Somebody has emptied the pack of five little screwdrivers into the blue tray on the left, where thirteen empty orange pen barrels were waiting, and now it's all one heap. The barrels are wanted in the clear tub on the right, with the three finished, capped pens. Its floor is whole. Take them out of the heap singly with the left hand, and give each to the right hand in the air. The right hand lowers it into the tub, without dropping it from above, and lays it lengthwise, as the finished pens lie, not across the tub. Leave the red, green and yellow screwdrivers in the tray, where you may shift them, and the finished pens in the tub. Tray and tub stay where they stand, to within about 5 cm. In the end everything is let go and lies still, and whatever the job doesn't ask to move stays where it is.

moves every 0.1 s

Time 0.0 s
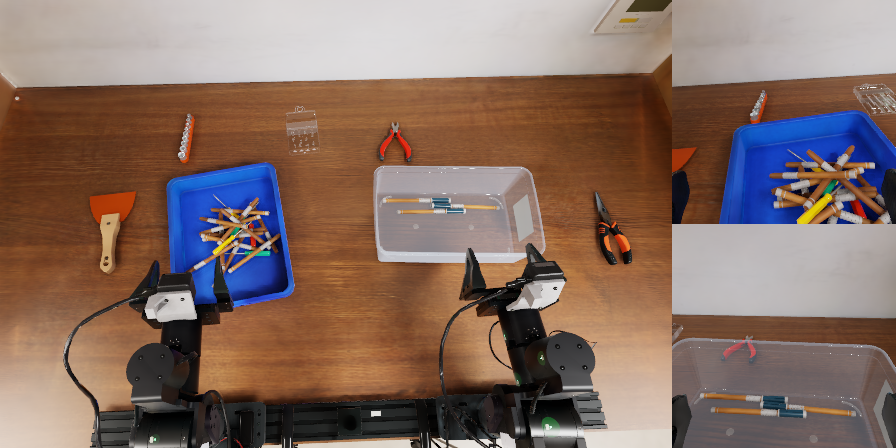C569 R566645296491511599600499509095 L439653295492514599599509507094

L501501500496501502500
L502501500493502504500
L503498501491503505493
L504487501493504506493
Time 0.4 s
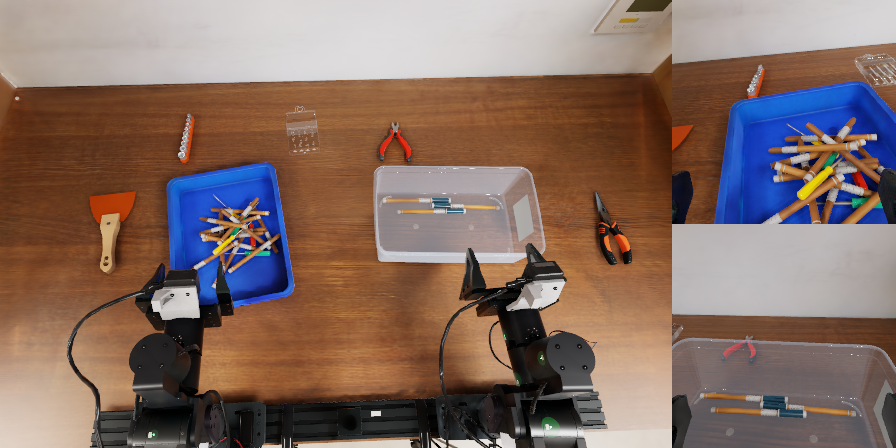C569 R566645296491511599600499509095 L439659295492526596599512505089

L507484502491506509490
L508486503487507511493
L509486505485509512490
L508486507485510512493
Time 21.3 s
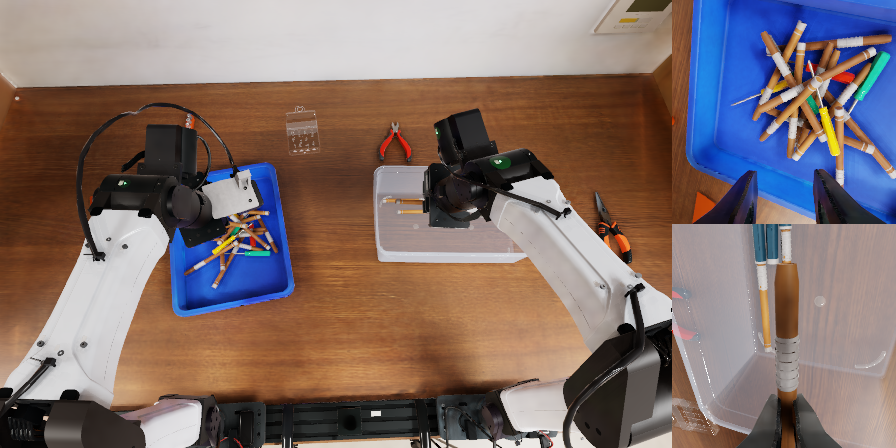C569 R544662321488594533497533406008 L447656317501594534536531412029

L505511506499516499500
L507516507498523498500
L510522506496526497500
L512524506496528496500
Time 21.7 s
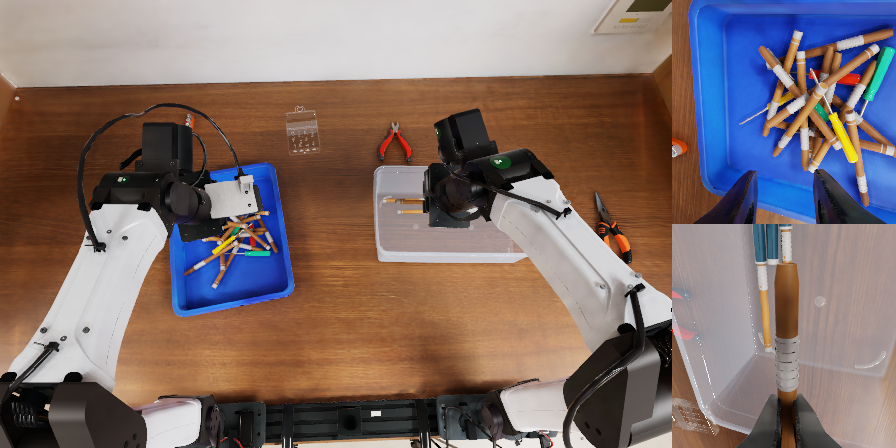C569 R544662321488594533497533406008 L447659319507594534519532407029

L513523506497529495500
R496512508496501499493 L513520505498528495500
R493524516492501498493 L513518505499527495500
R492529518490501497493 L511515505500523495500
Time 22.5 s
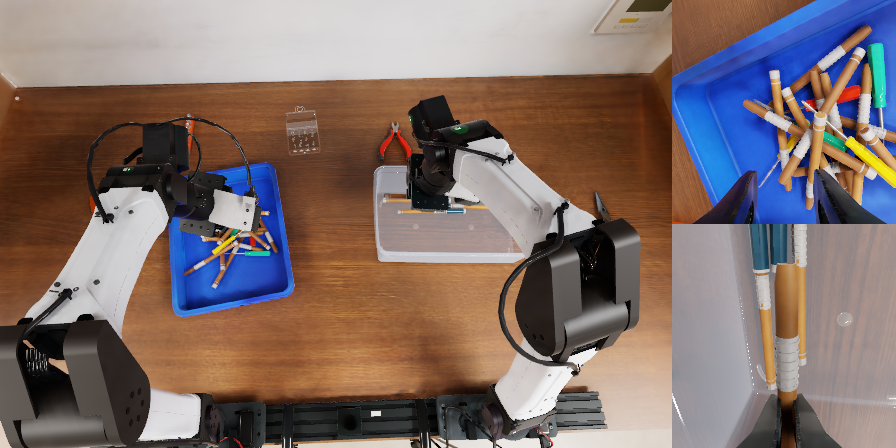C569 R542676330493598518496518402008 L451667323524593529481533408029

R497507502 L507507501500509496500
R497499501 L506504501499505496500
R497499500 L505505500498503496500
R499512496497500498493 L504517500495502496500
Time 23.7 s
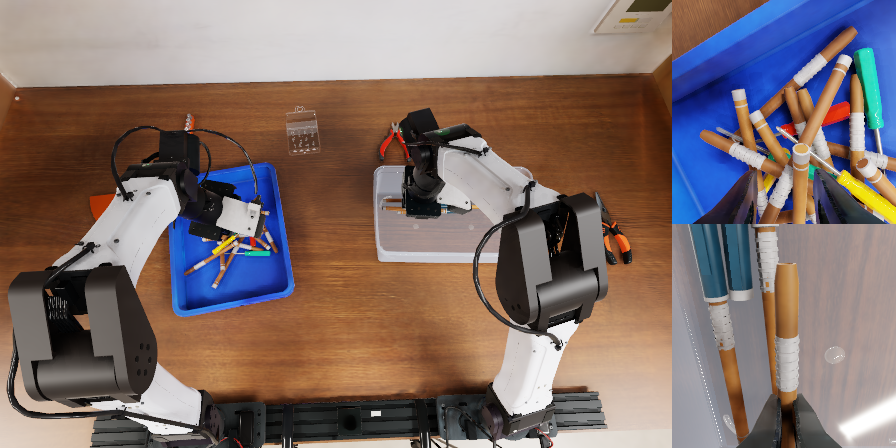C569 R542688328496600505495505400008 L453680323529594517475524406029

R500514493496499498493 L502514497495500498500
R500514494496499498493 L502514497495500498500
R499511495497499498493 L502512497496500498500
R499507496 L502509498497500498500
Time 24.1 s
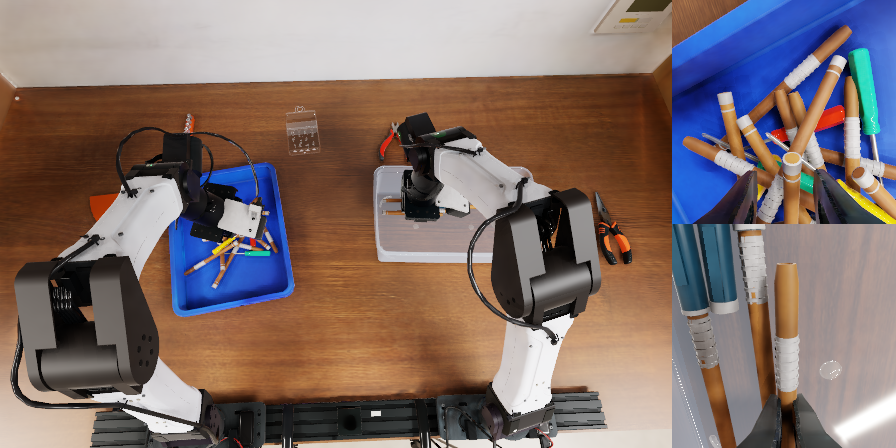C569 R543691327497600502495502400008 L453682322529595514475522406029

R498504498 L502507498497500498500
R499503498 L502506498497500498500
R498503498 L502506498497500498500
R498503498 L502505499498500498500
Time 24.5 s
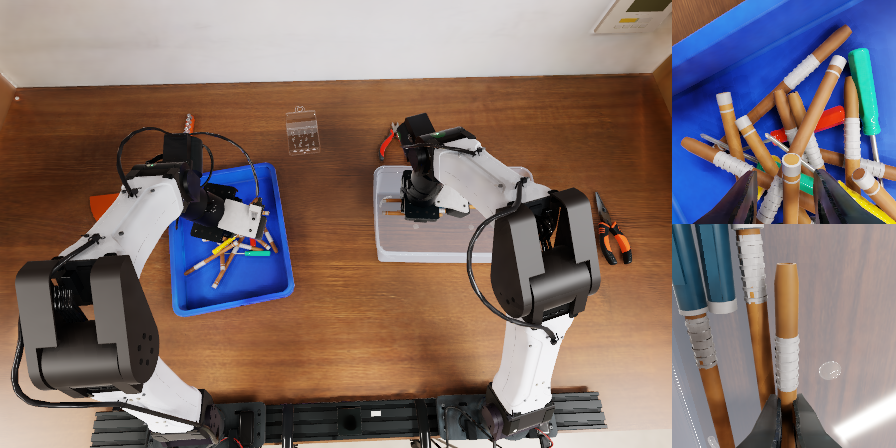C569 R542691327497600502496502400008 L453683322529595514475521406029

R499503498 L502505499498500498500
R501502498 L501504499
R502502499
R501502499
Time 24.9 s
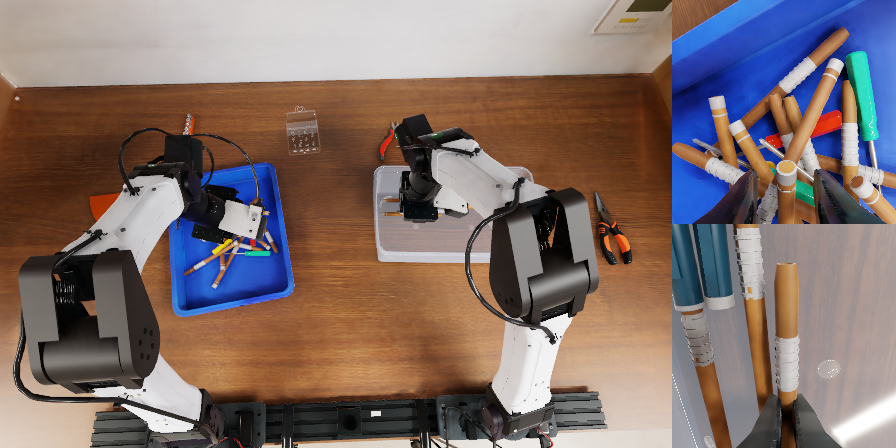C569 R542692327498600502496502400008 L453684322530595512475520405029

R501501499
hold
hold
hold
R500500499500500500514 L500500500500500500472
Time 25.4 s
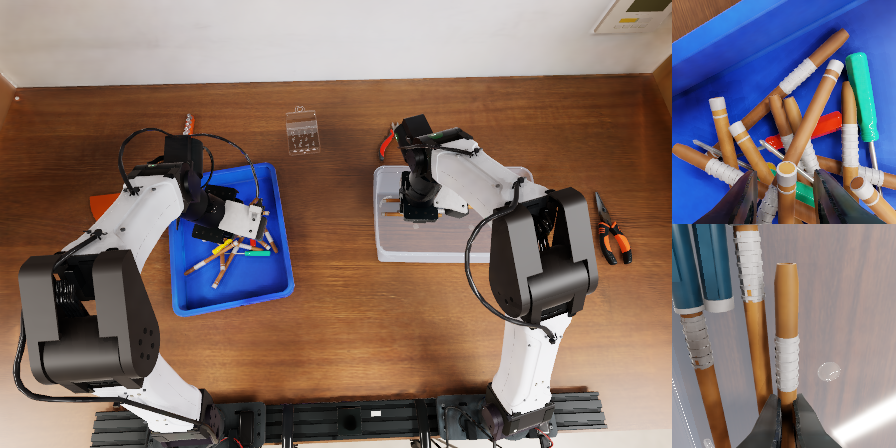C569 R542692327498600502496502400009 L453684322530594512475520405018

R500501499500500500511 L500500500500500500472
R500501499500500500508 L500499500500500500493
L500499500500500500495
R501501498 L500499500500500500495
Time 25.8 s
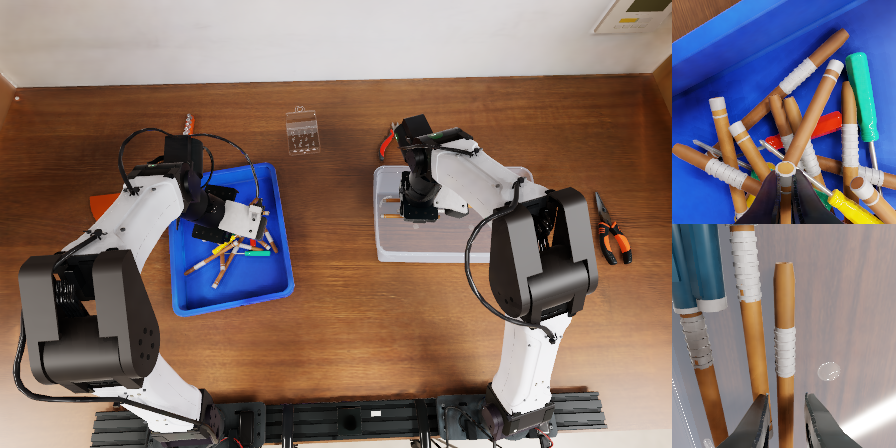C569 R542692327498600502496502400018 L453684322530594512475520405007

R501500498 L500499501500500500495
R500493500501500501500 L500492502503500500495
R499484502504500502500 L500484503505500500495
R498464507510500504500 L503471503507498501495
R496444511515500505500 L506457504509496501495
R495432514519500506500 L511456504507493501495
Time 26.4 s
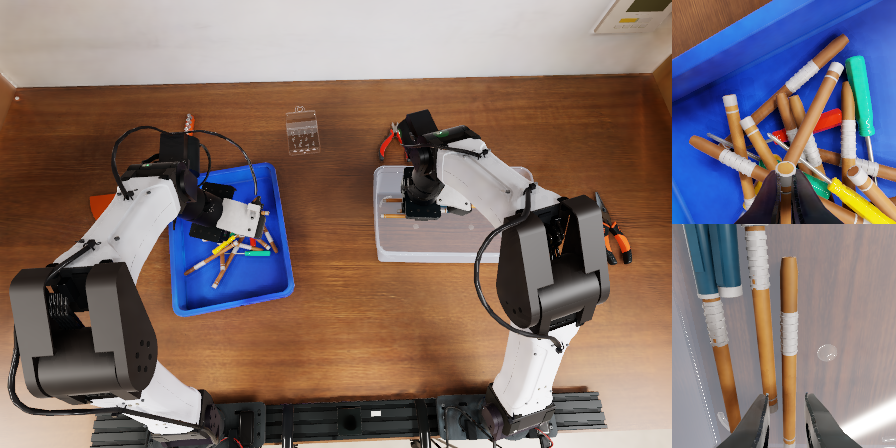C569 R542687327497600506496506400018 L453680322530594515476522406007

R495433512519499506500 L515463504503491501495
R496442507517499505500 L518471503499490501495
R490451499517495504500 L522475501495486501495
R485455493518492503500 L526475501492482501495
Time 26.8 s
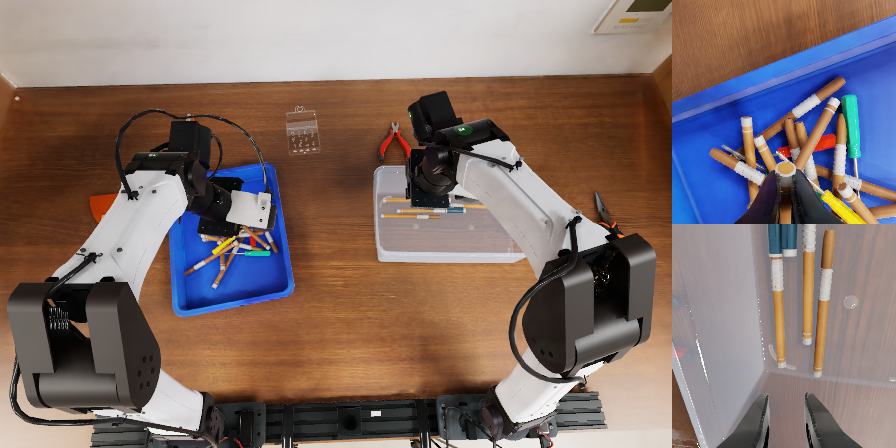C569 R539669330491596526497526403018 L460672320530595512485517403007

R477465484519487502505 L529477500490479501495
R474473480520483500505 L530481500489477501495
R473480475519481498507 L529486498487476502495
R473483474518480497505 L530488497485476502495
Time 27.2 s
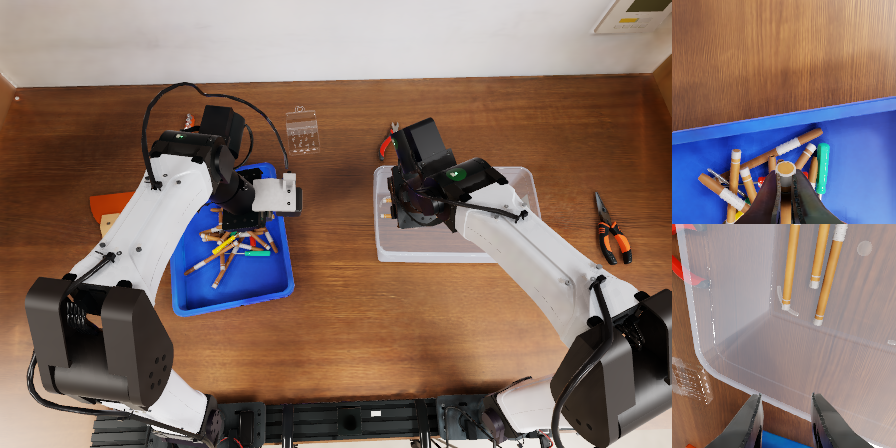C569 R529663323484589542512544411026 L470666317529596503503502400007

R473483474519480496506 L530487498486476502495
R473483475519480496500 L530486499487476501495
R474483475519480496505 L531486498487477501495
R474483476520481496500 L533486498486477500495
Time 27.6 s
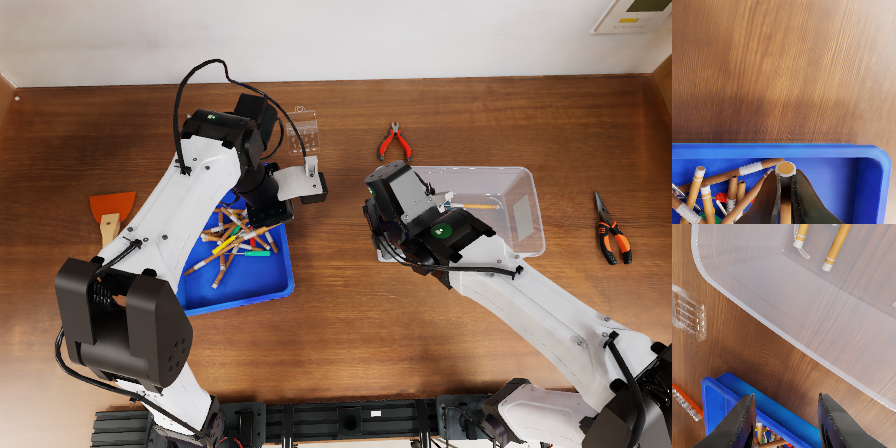C569 R519662316477582552529557423031 L478663315527596494521488403007

R474483476520481496506 L535486497486477499495
R474484475520481496505 L536486496485477499495
R475484476520481495506 L536486495486478498495
R475484476520481495500 L536486496487478498495
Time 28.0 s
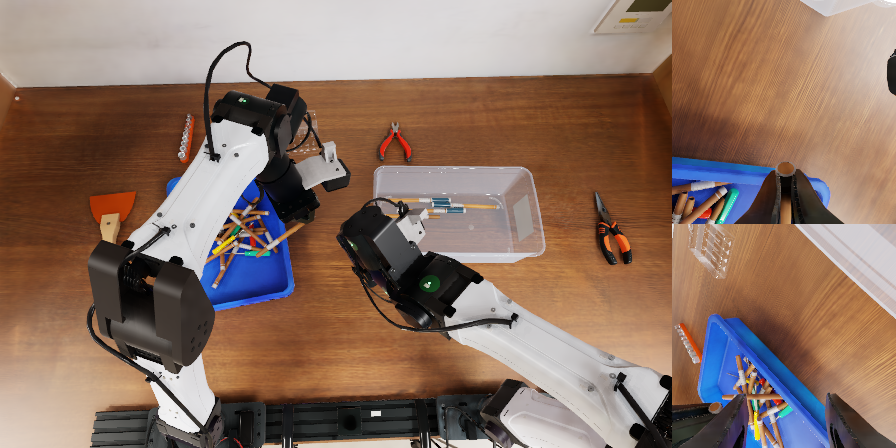C569 R507659307465570562546570446040 L489659313530594483542471414007

R475484478520482496505 L529489496489482499495
R475485479520483496500 L523491497492486499495
R486487487515488496500 L515494498495491499495
R488491496513492498500 L510495499498495500495
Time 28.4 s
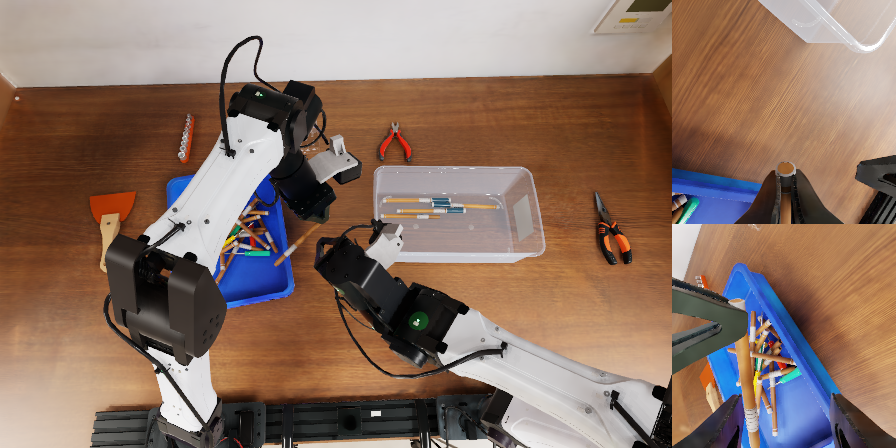C569 R498657301456561566555576466043 L495657312533592479553463424007

R485491504513494501500 L507496499
R488494503510495500500 L506497500
R492504506506497498500 L506497499
R494506510505499499500 L506497499
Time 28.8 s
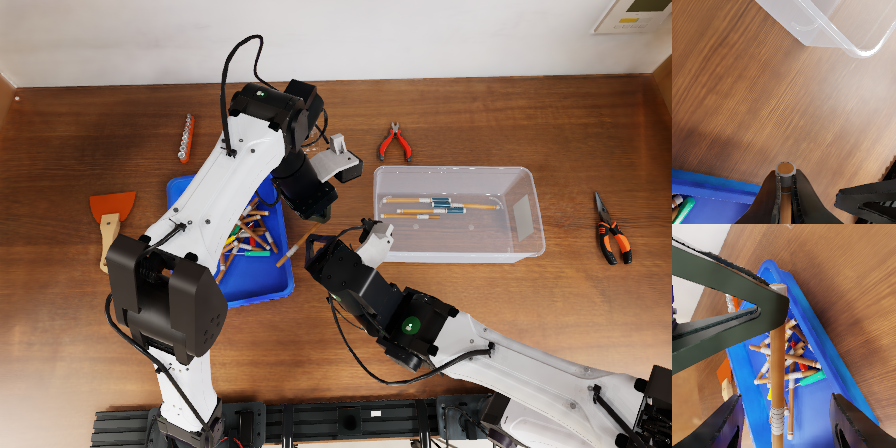C569 R493655302452554569554580475043 L495656312533592479554463425007

R493505511505500501500 L504498499
R496505510504500500500 L502499500
R497503510503500500500
R499501508
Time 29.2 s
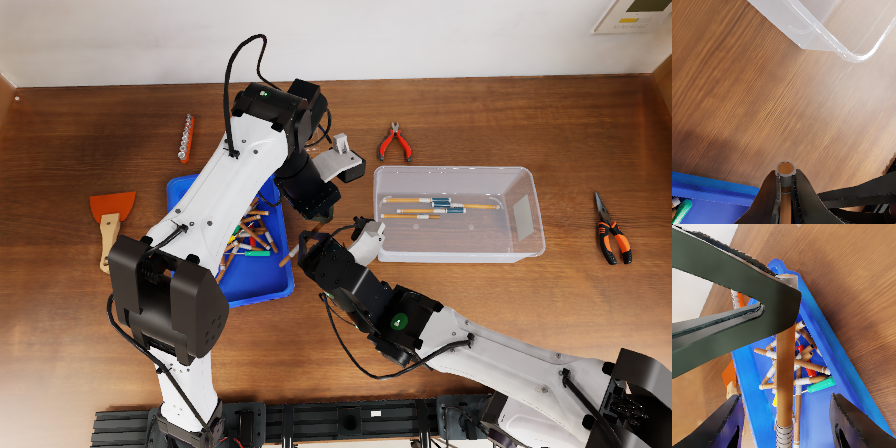C569 R490658305451551570552582477043 L496656311533592479554463424007

R498500508503500500500
R497499509504500501500
R497500510503501501500
R500500509
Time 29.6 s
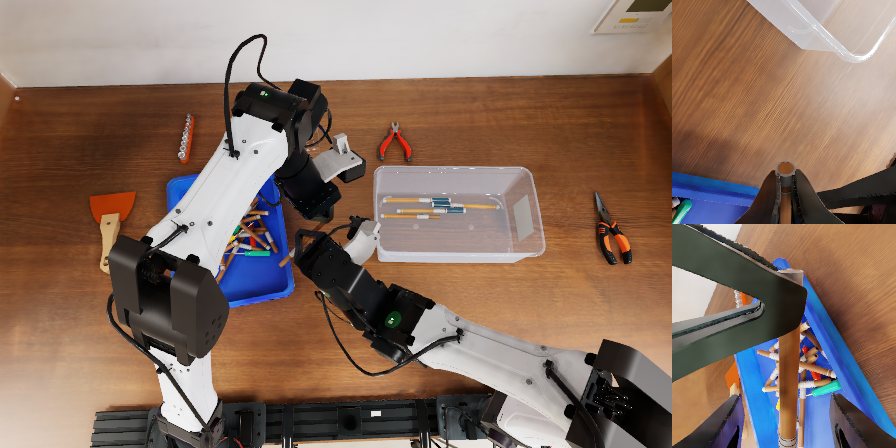C569 R488659306450550571551583478043 L496656311533592479554463424007

R501498507
R501494507
R501493507503500500500
R501493507503500500500
R501493507503500500500
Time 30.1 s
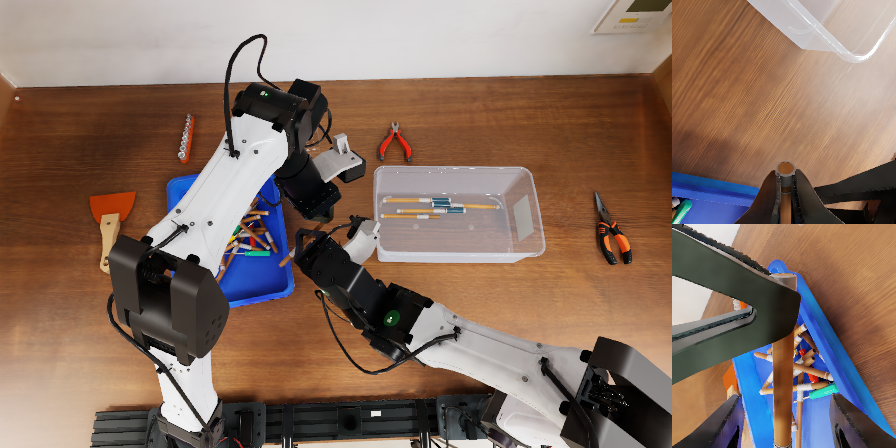C569 R489659307451549572551583478043 L496656311533592479554463424007

R501495505
R500495503
R499496502
R499496501
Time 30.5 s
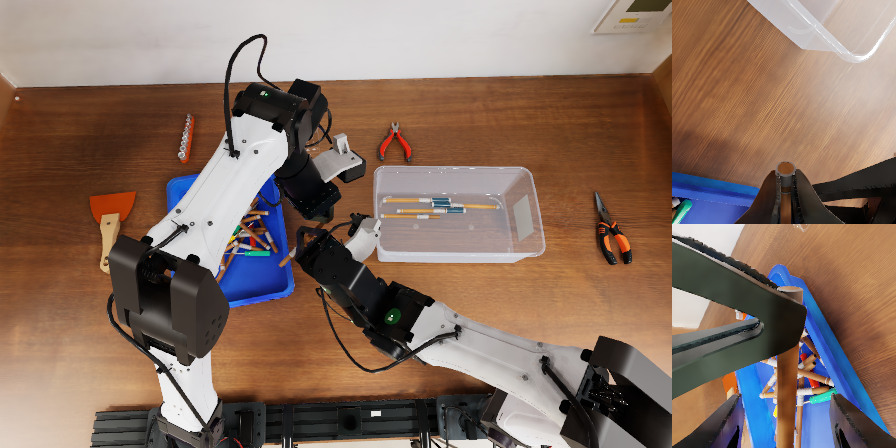C569 R489659307451549572552583479043 L496656311533592479554463424007

R499496501
R499497501
R498497501
R498497501
R498497500
R499497501
R499497500
R499498500
R499498500
hold
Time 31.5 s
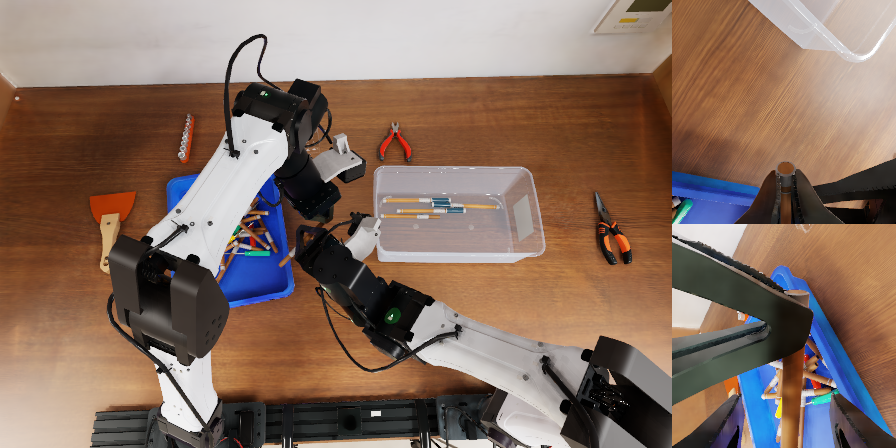C569 R489658308451548572552583480043 L496656312533592479554463424007

hold
hold
hold
R500500500500500501460
R500500500500500501460
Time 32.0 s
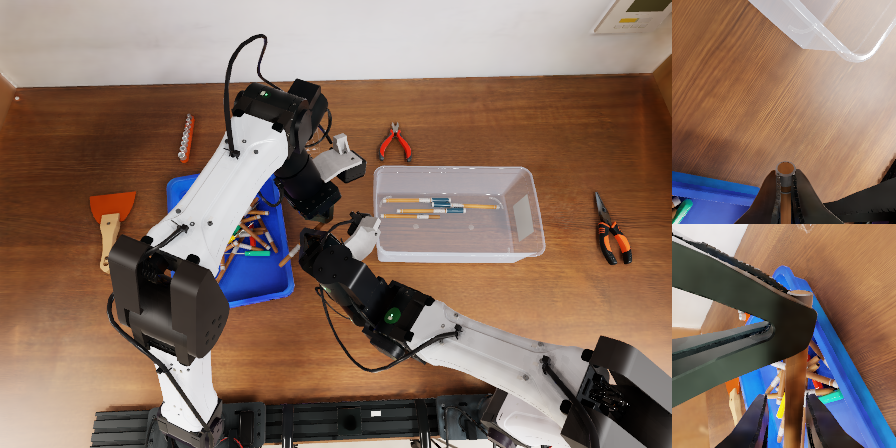C569 R489658308451548572552583480013 L496656312533592479554464424007

R500500500500500501481
R499499499500499500493
R499499499500499500493
R499499499501499500493
L500501499499500499519
L500501499499500499519
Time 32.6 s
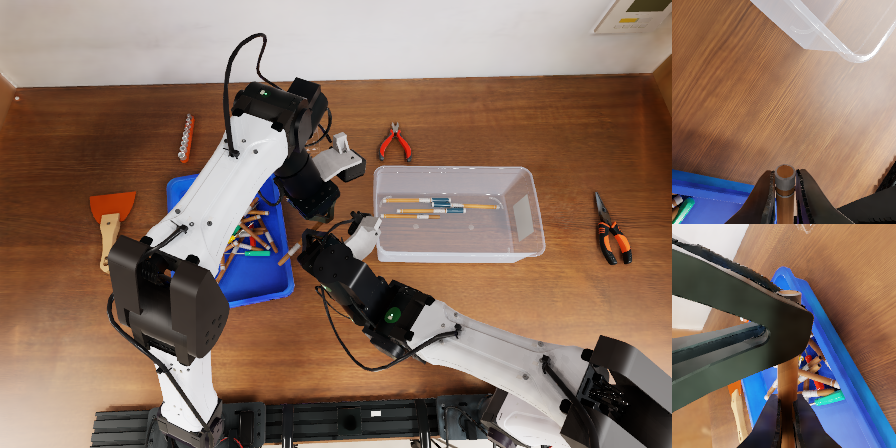C569 R489658308450548573551584480007 L496656312533592480555464424018

L500501498499500499512
R501503498
R501503499
R502503499 L500501498
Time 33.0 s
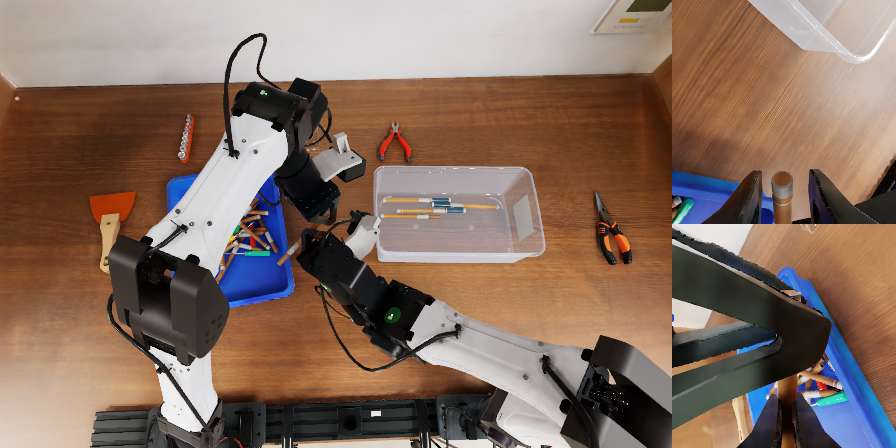C569 R489658308450547573551584481007 L496656312533592479554463425024

R502503499 L496493500501499499500
R502503499 L493485503504498498500
R507503501497502500493 L488480505506492498500
R511503502496504500493 L483476507508488498500
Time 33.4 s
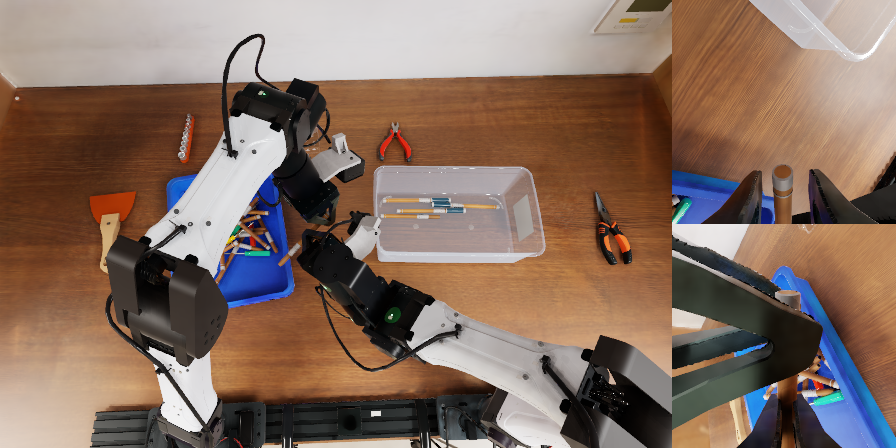C569 R489659308451549572552583480007 L495655312534592480556463426024

R524502507493508501493 L479478507508480500500
R534499512490511502493 L478484507507476501500
R541498515488514504493 L477491504503473502500
R539496515488514505493 L476496505501473504500
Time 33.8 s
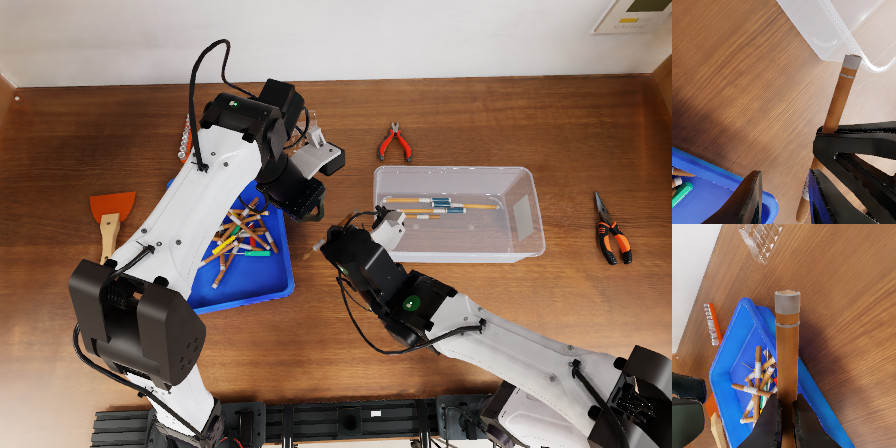C569 R502661310461559571552577464007 L491654313538592490569465437024

R527494512491511506493 L479495505502477504500
R525491513492511507493 L479494505502477504500
R528490515491512506493 L478493506503476504500
R525490514493511506493 L480492506503479504500
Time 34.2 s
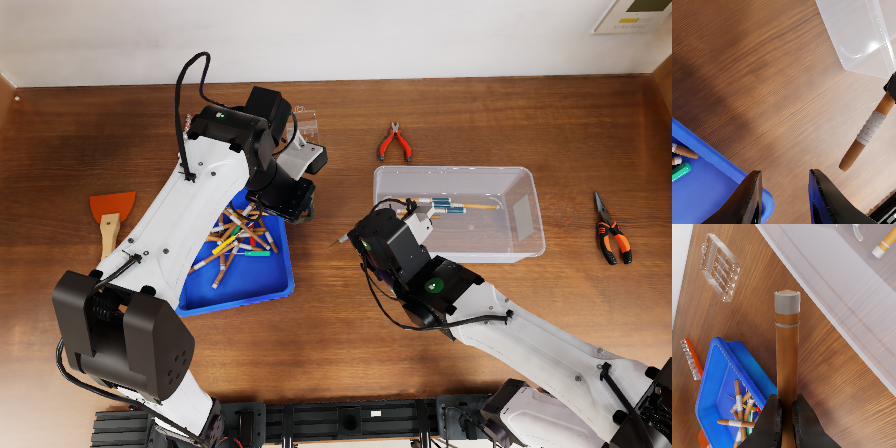C569 R513663313469566568547573450007 L487656313537593495580466451024

R525489515493511506494 L479493506503478504500
R529491515491512506493 L478494506504477504500
R525490514493511505493 L479493506504479504500
R525489515494511506494 L478493506503478505500
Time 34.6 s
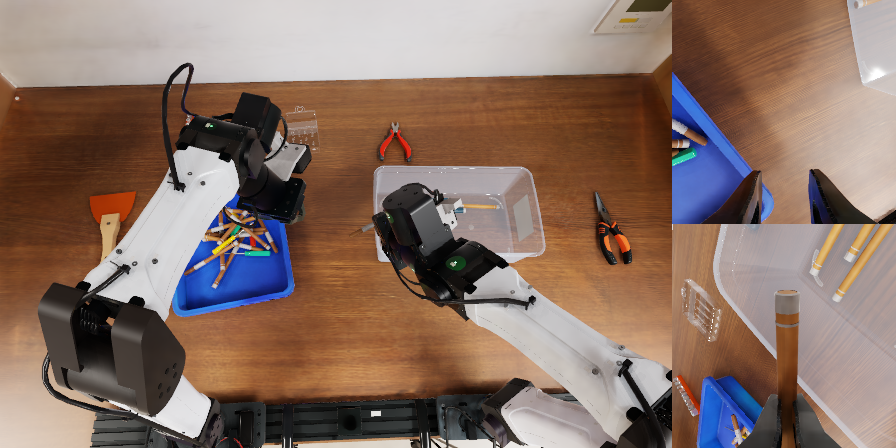C569 R524663316477573564539567437007 L483657314535594501589468467024

R528491515492512505494 L477494507503476505500
R525492514493511505493 L478494506503478504500
R526493516493511505494 L477494506504477504500
R530498515490511504493 L476494507504476505500
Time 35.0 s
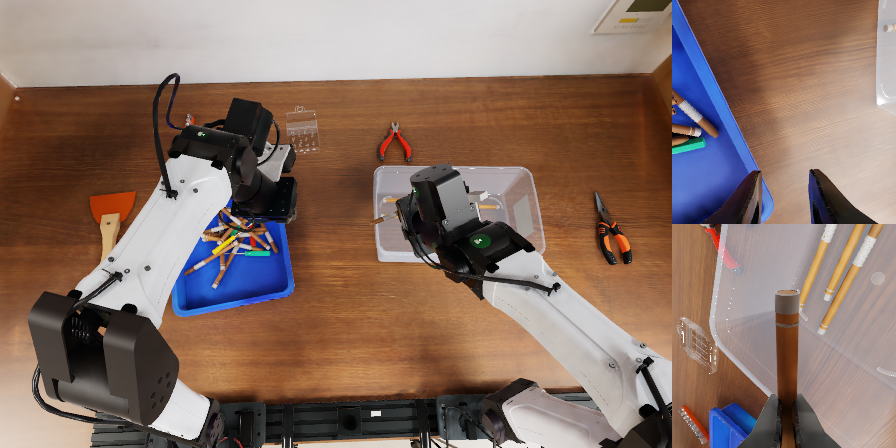C569 R536661319483579559528561426007 L479659315531595506594470486024

R526500514491510503493 L478493506504479505500
R526501515491510503494 L477494507504477505505
R529502515490511503494 L475495507504476505505
R527501515491511502494 L477494506504478504500
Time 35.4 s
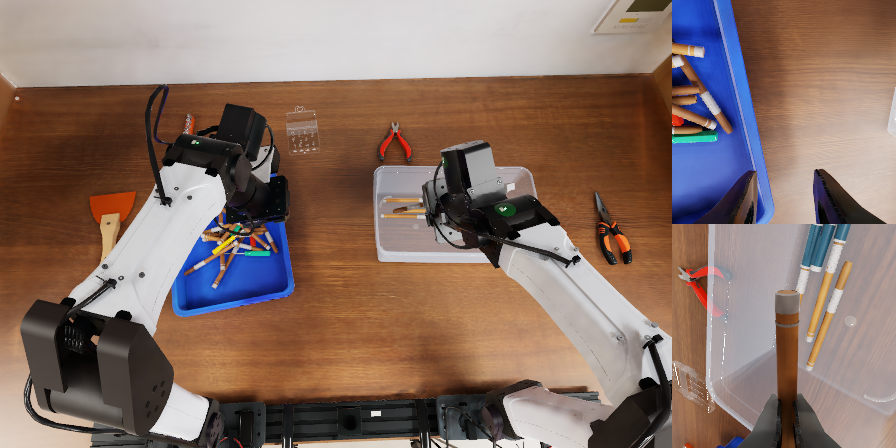C569 R547662322489585551518553417007 L475661316527596511596473504029

R528501515491511502494 L476494507503477505500
R531502516490512502494 L475494507504476505500
R528502515492511502494 L477493507504478505500
R529503515491511502494 L475494506504476505500
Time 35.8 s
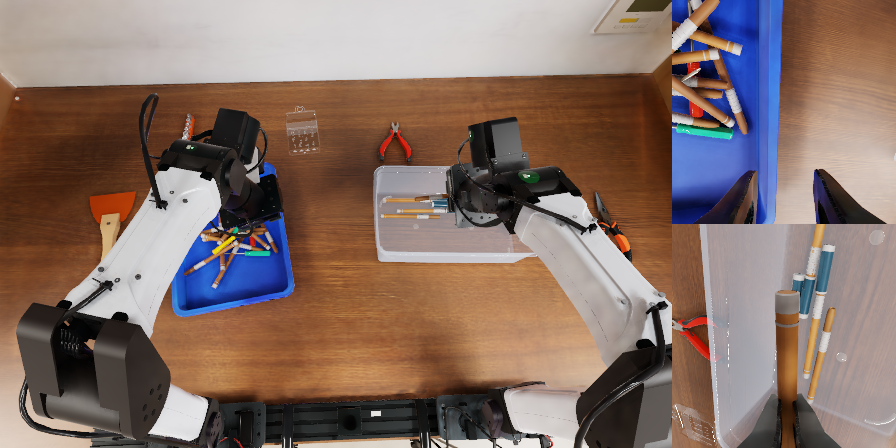C569 R557662325494590543508543410007 L471663316522597513594475522029

R529502514491511502494 L474494507504475505500
R524502514493509502494 L476493506504478505500
R516503511495507502494 L475493507504476505500
R512503509495506502494 L473494508505474506500
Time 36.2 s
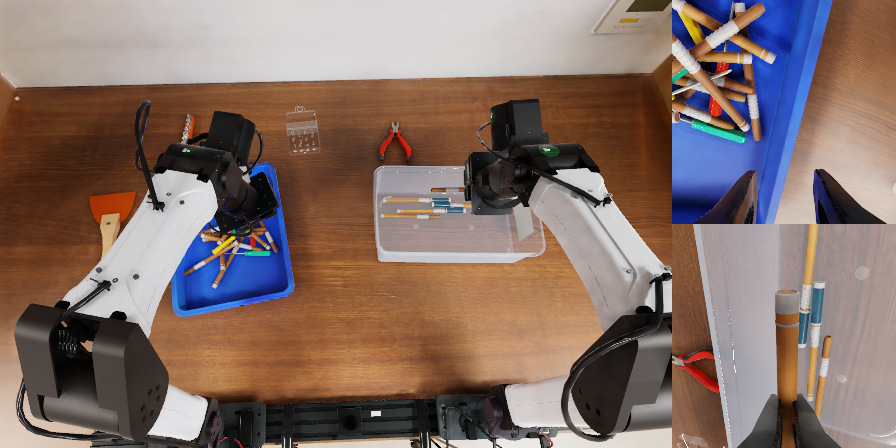C569 R564662327496593536500537407007 L467665317516597516589478540029

R509503507497505501494 L470495507505471506500
R505503505498504501494 L470495506504472506500
R502503503499503501494 L474493506504476506500
R502503504499503501494 L477492506505479506500
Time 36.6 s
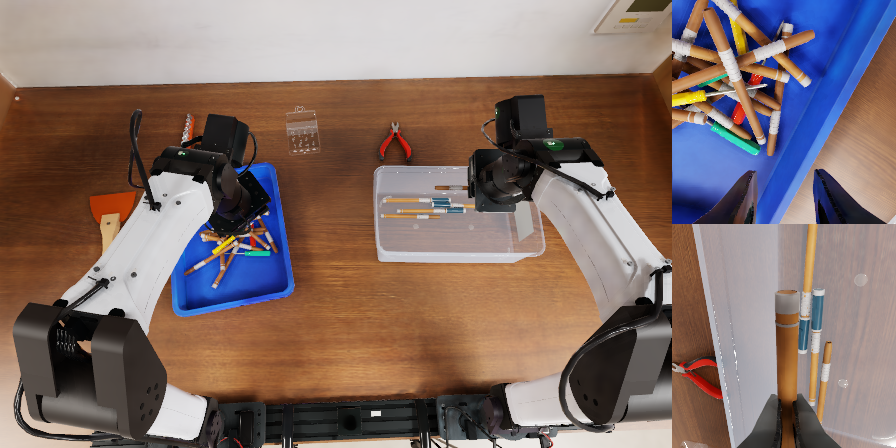C569 R566662328496593535499535406007 L462667318509598518579482559029

R502502504 L479493506505481505500
R502502504 L479494506504482505500
R501502502 L478494506504482505500
R501502501 L481493505504486505500
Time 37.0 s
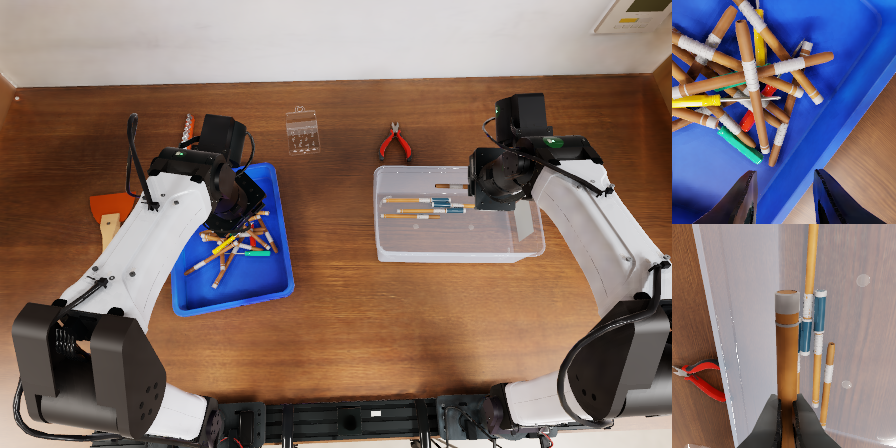C569 R566662329496594535497535406007 L459667319505598519570483569029

L482494505504487505500
L482495505504487505500
L483495505504489505500
L485495504503491505500
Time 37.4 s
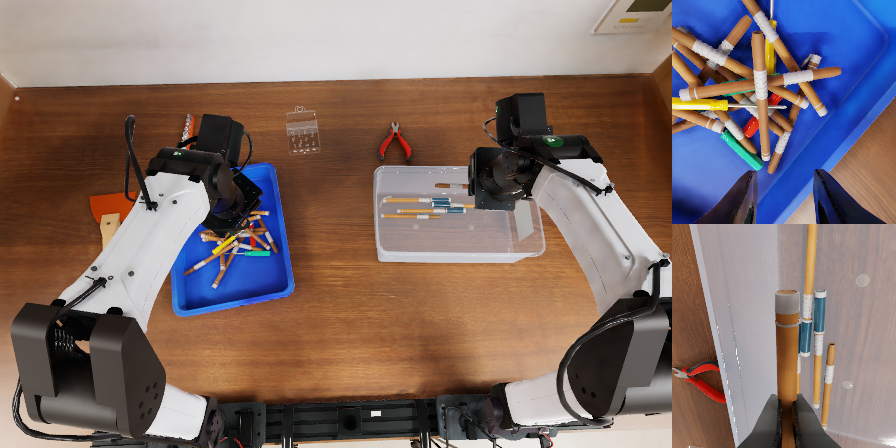C569 R566662329496594535496535406007 L458667319503598519565483574029

L487495504503493504500
L488495504503495504500
L488495504503495504500
L488495504503495504500
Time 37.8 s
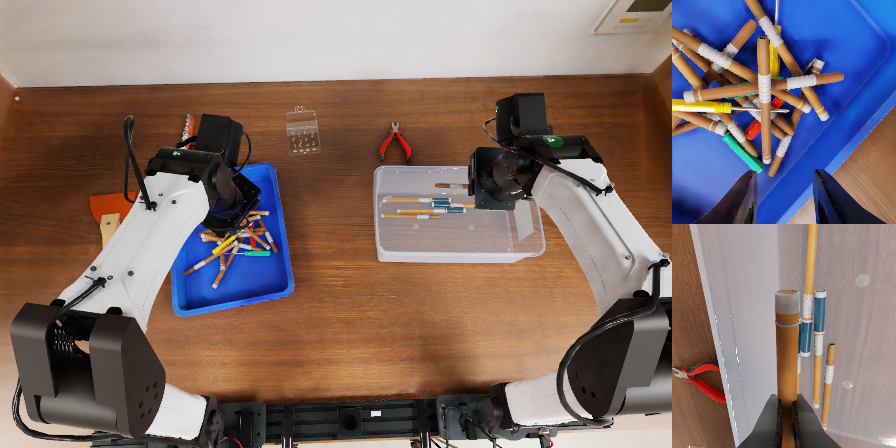C569 R566662329496594535496535406007 L457667320501598520564484575029

L490495503503496504500
L494496502502498503500
L497496501
L499496501
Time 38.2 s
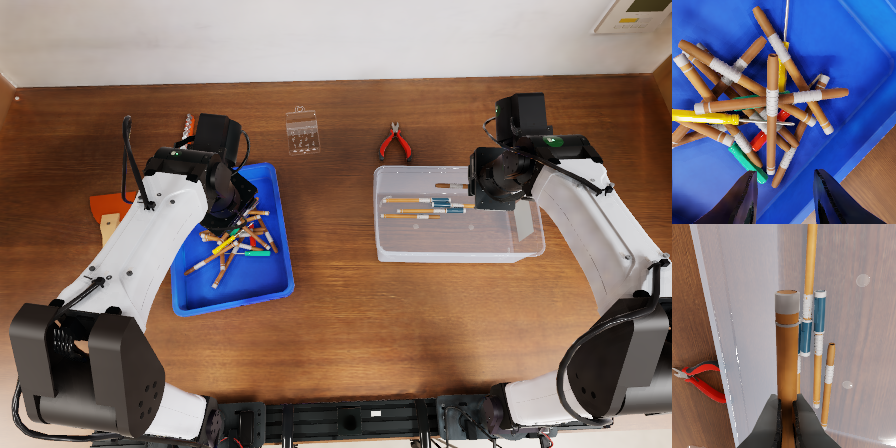C569 R566662329496594535496535406007 L455667320498598521562485577029

L500496501
L501496501
L501496501
L501497501
L501497501
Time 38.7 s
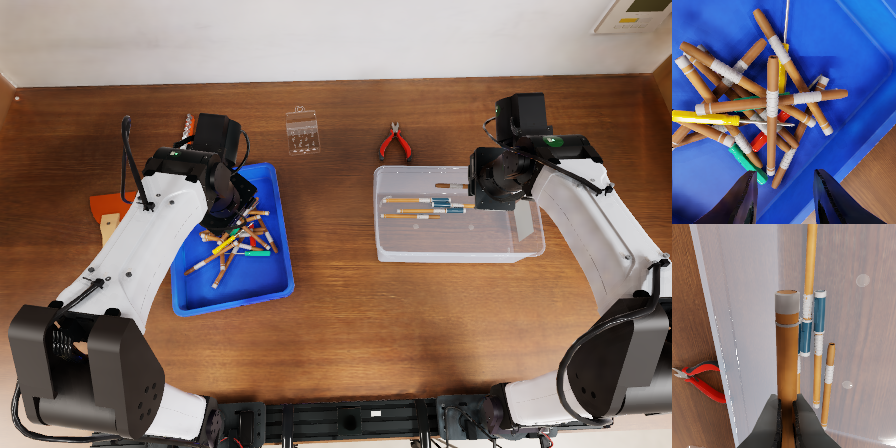C569 R566662329496594535496535406007 L455666320498598521562485577029

L501498501
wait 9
R487508500497499501494
R474516501494499502494
R471519501493500502494
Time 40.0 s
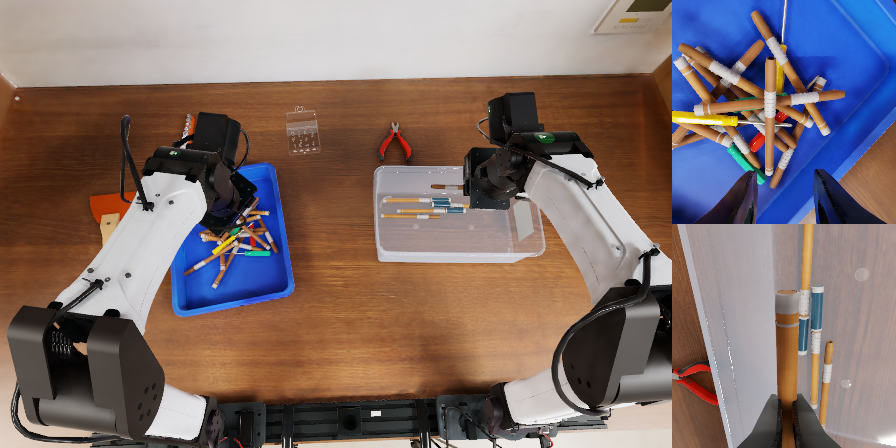C569 R563666329496595531496531405007 L455666321498598522562484577029

R465520499492500502494
R464519498493501502494
R467517498494501502494
R466519495493501501494
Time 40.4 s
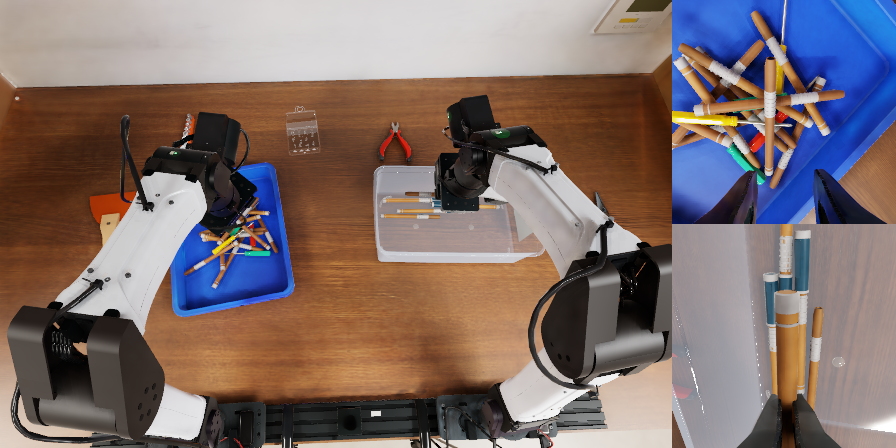C569 R553672329494597522497522403007 L455666321498598522562484577029

R465521494492502500494
R468519494493502500494
R480512495496502500494 L494504506502499504500
R491504498 L488508513503498508500
